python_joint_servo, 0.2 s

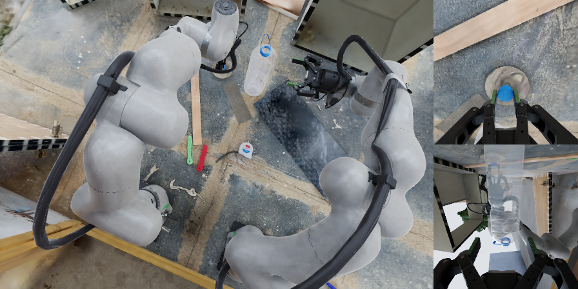R joints -27 54 19 -80 64 84 51, 654 -101 214, -12 99 0, -99 -12 1, 86. L joints -3 38 -2 -97 2 134 -100, 667 168 48, -3 1 -100, 99 10 -3, 29. Camera 191 -10 999, 14 7 -99, 38 -93 -1
right.servo_j([-0.470, 0.935, 0.328, -1.402, 1.119, 1.458, 0.896])
right.gripper.move(0.086)
left.servo_j([-0.045, 0.670, -0.036, -1.699, 0.043, 2.339, -1.746])
left.gripper.move(0.029)

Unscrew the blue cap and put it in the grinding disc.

right.servo_j([-0.476, 0.938, 0.330, -1.392, 1.118, 1.445, 0.898])
left.servo_j([-0.050, 0.692, -0.032, -1.693, 0.048, 2.359, -1.750])
left.gripper.move(0.000)
